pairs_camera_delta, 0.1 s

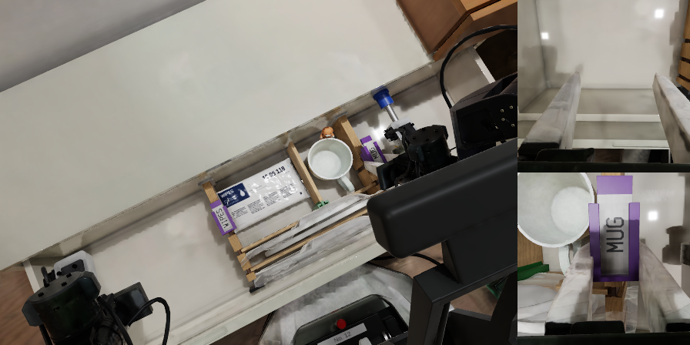R 252 -23 869, -39 -22 90, 88 -38 29, 34. L -220 191 636, -15 -12 98, 90 -43 9, 59. Camera 762, 0 -19 -98

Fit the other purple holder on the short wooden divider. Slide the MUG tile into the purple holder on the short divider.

R: position x=+9 y=+2 z=+7 rotation rx=-2.1 ry=-2.3 rz=+0.6 grip=-34 | L: position x=+0 y=+0 z=+0 grip=+1
